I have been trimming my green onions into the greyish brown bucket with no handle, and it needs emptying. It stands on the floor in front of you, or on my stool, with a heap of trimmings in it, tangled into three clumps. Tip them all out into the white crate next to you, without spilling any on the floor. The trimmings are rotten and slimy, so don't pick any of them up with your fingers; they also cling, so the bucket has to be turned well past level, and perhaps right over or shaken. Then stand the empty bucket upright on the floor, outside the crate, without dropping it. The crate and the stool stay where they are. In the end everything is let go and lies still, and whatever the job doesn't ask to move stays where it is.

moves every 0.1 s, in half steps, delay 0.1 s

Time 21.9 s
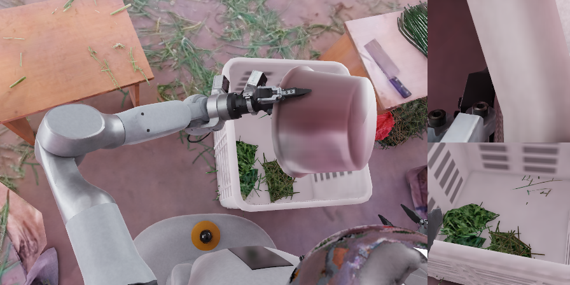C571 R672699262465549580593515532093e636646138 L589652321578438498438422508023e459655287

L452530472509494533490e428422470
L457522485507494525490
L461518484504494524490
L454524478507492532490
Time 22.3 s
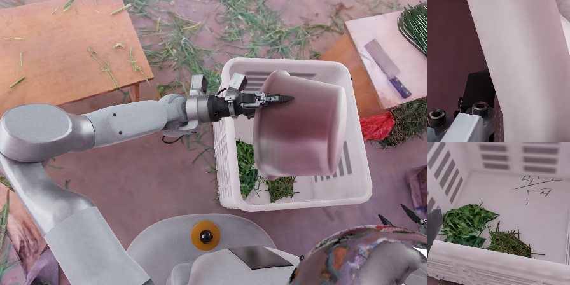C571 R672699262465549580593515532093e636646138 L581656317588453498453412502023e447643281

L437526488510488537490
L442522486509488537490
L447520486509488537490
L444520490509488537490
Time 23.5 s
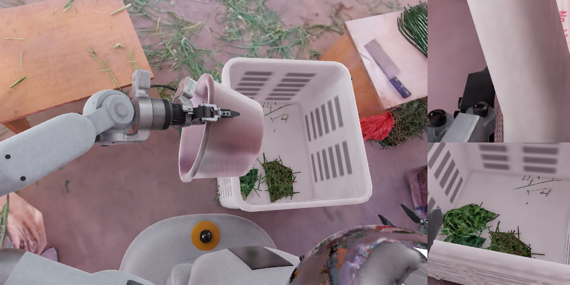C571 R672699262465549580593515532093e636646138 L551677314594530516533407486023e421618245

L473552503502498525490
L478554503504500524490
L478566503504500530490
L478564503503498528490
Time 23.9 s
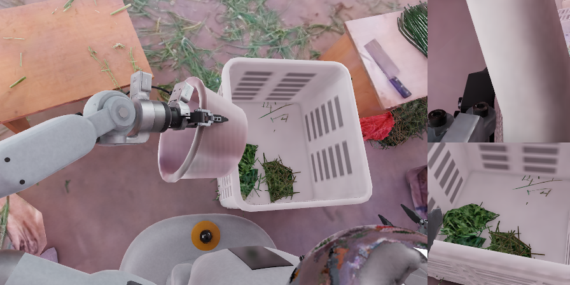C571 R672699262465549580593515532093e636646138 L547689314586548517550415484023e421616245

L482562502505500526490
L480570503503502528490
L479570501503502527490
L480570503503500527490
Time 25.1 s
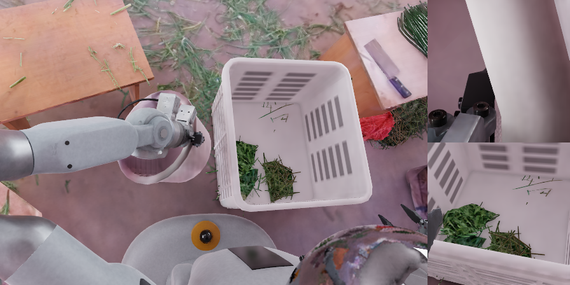C571 R672699262465549580593515532093e636646138 L538728311550585518586455474023e435612266

L470574500505504528490
L468576500505504528490
L466578499506504530490
L473548503505502520490e522522526
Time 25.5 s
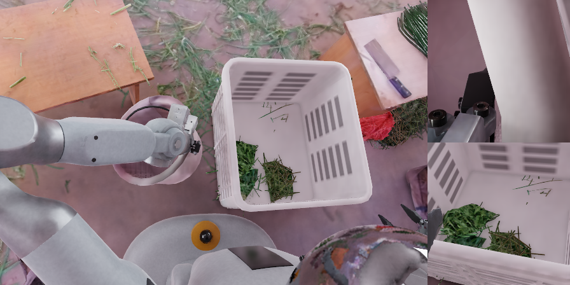C571 R672699262465549580593515532093e636646138 L534743310534592519591472470023e443614275

L475546502506502517490e519526523
L472560503508502523490
L465576497505504528490
L472554499505504520490
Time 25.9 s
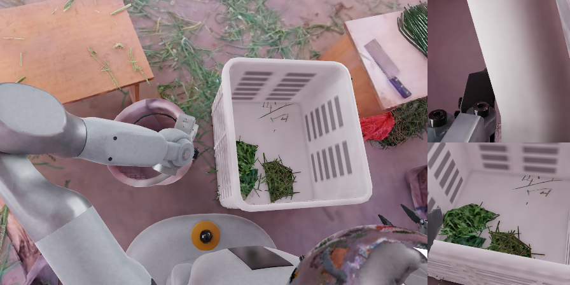C571 R672699262465549580593515532093e636646138 L531753308523595521593485466023e450619282

L470552504506504519490
L465562503508504523490
L462574494507504525490
L470552500505502520490
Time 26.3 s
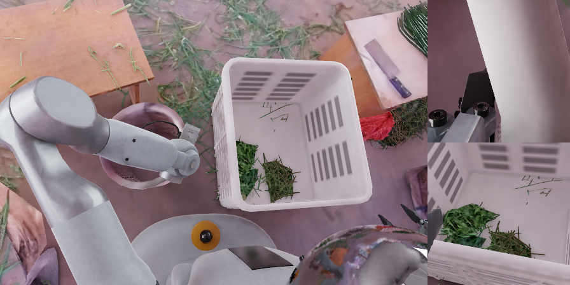C571 R672699262465549580593515532093e636646138 L528765306511597523593498463023e459626289

L471552501506502517490e524544515
L465562503509504520490e528556514
L462574494508504523490
L470550500506502517490
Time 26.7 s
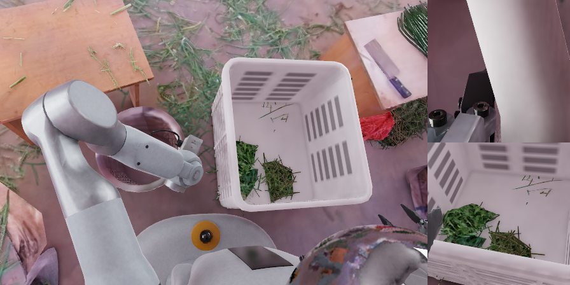C571 R672699262465549580593515532093e636646138 L525777304501597526591509460023e466635292

L471550501507502514490
L467560503508504516490
L464570493506504517490e523568500
L468550500506502513490e511552496
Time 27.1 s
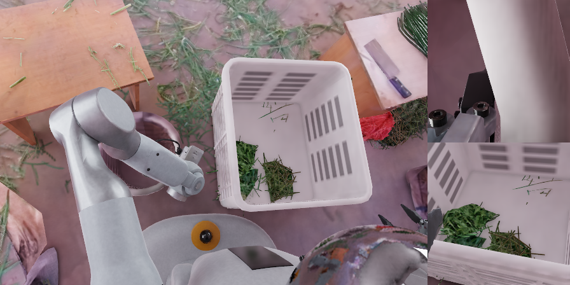C571 R672699262465549580593515532093e636646138 L522788301494596528589518457023e473645294

L472540503506500511490
L478536503506502511490
L475536502505502509490
L476528504504500507490
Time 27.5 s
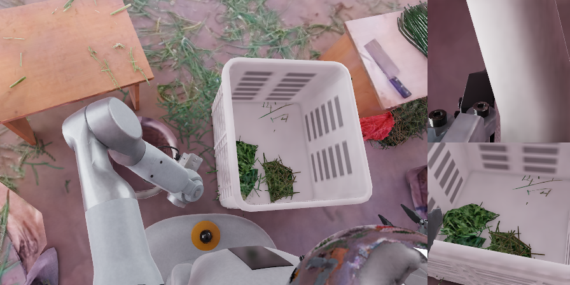C571 R672699262465549580593515532093e636646138 L521796299491595530587522456023e476654294

L475522507504500507490
L479518507504500507490
L480514509504500507490
L480512509504500507490
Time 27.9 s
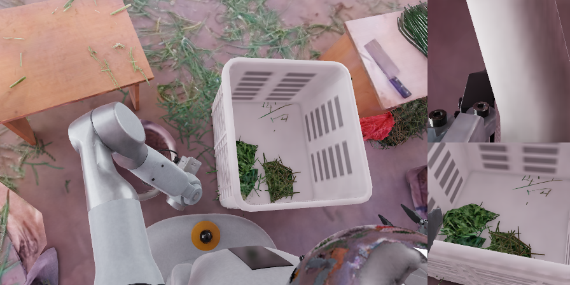C571 R672699262465549580593515532093e636646138 L520801298490595530587523456023e477657293

L478512510506502506490
L477512508504502507490
L477512508504500507490
L480508509504498505490
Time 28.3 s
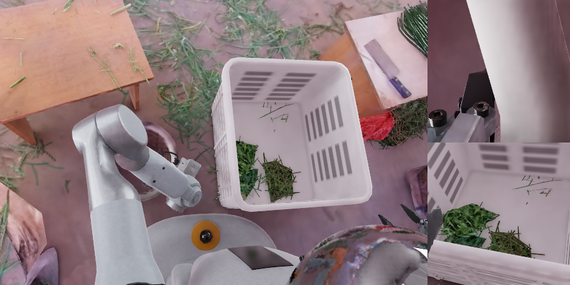C571 R672699262465549580593515532093e636646138 L520803298489594531586525455023e479660293

L478504510504498505490
L478500510504500505490
L478500510504500505490
L478500510502500506490
L478500510502498506490
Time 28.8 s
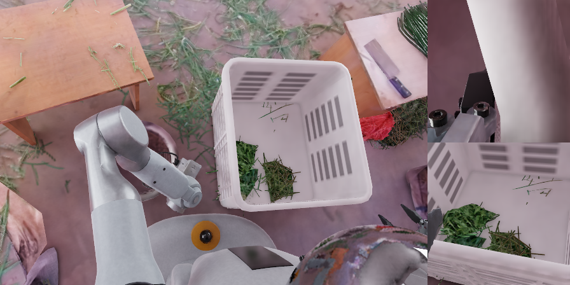C571 R672699262465549580593515532093e636646138 L519804298488594532586526456023e479661293

L484500508
L489500506
hold
hold
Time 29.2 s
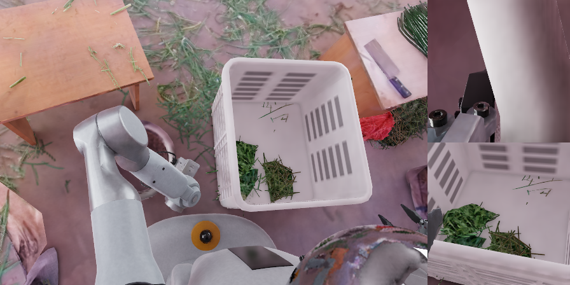C571 R672699262465549580593515532093e636646138 L517804299486594532586528457022e479661293

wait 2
L500500500500500500539
L500500500500500500539
L502500499500500500534
L504500499500500500516
hold
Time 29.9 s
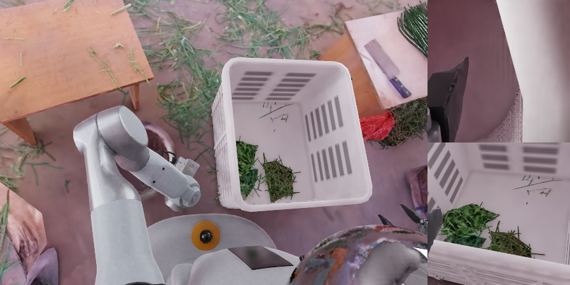C571 R672699262465549580593515532093e636646138 L516804299486593533586528457058e479660293

L504502499
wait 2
L506478485496488495506
L507454477493476492506
L512426475494484489515
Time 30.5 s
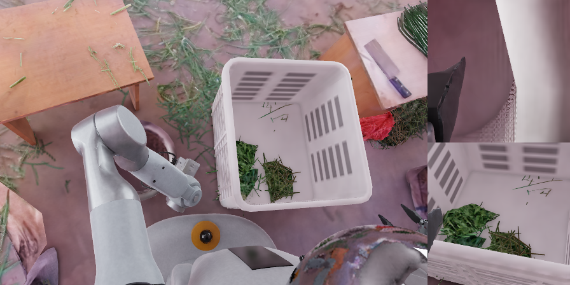C571 R672699262465549580593515532093e636646138 L517801297485594530589526461062e477658293

L518410473494498487512
L512398468492504484523
L509392470491506480518
L500404475491506480515
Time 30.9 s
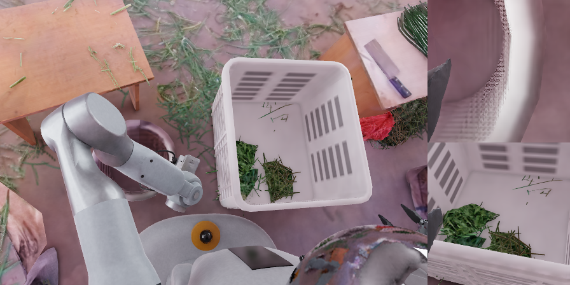C571 R672699262465549580593515532093e636646138 L519784293494597525592515463082e466646292

L495416479492506482507
L492454488494502489500
L498484494
hold
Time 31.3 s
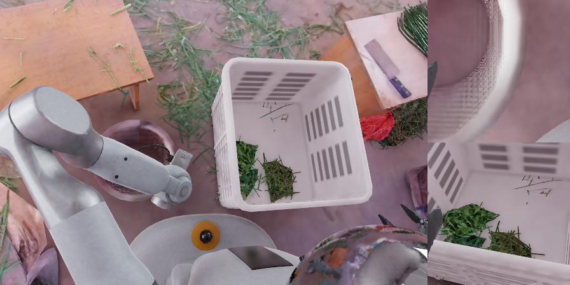C571 R672699262465549580593515532093e636646138 L519770290505598521592504460092e455632287

hold
hold
hold
hold
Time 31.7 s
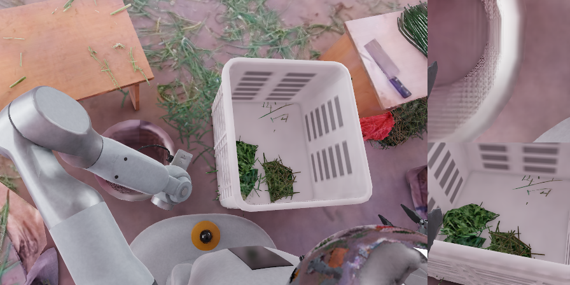C571 R672699262465549580593515532093e636646138 L519770289505598520592504460092e455632287

hold
hold
hold
hold
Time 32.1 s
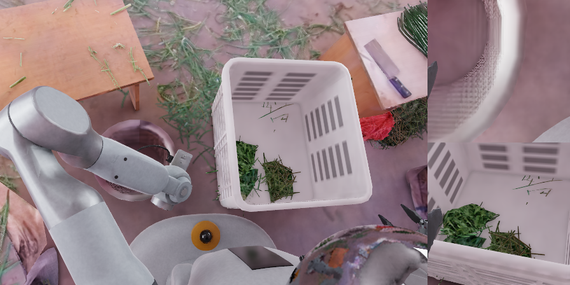C571 R672699262465549580593515532093e636646138 L519770289505598520592504460092e455632287

hold
hold
hold
hold
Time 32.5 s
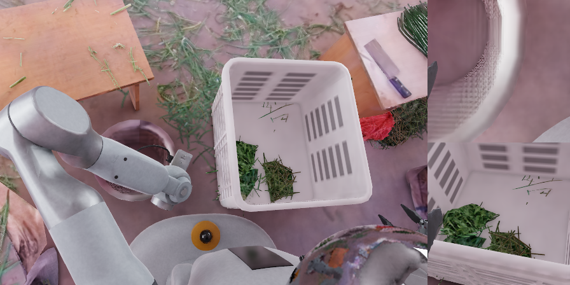C571 R672699262465549580593515532093e636646138 L519770289505598520592504460092e455632287

done
